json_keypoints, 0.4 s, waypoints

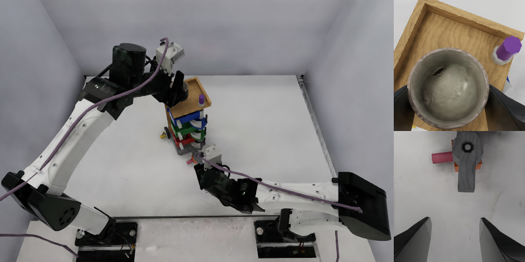R 192 -31 92, 77 37 -51, 42 -91 -2, 40. L 353 52 344, 58 -67 -45, -74 -67 4, 55. Camera -109 9 852, 53 -2 -85, -2 -100 1
{"right": {"points": [99.2, -75.6, 153.8, 179.4, -3.9, 92.6, 204.9, -58.5, 91.6]}, "left": {"points": [282.6, 133.2, 398.1, 324.5, 27.2, 345.0, 380.5, 77.5, 342.2]}}

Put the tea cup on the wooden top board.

{"right": {"points": [99.9, -76.3, 146.3, 184.1, -8.5, 86.0, 207.8, -64.4, 86.9]}, "left": {"points": [283.5, 130.4, 388.8, 341.0, 38.0, 335.5, 366.7, 60.9, 334.5]}}
